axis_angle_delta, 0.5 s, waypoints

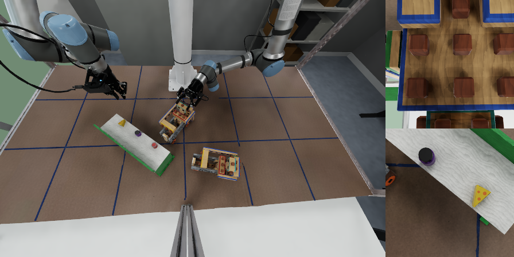R 425 -333 297, 0 0 -100, 5 -100 0, 31. L 449 -12 237, 76 -59 -26, 61 79 0, 72. Camera 857 1 809, -41 7 -91, 6 100 5

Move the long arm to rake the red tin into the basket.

right position: 0.6 8.6 -1.2; rotation: 0.00 0.04 -1.00 16.8; gripper: 3.1
left position: 0.0 0.0 0.0; gripper: 7.3
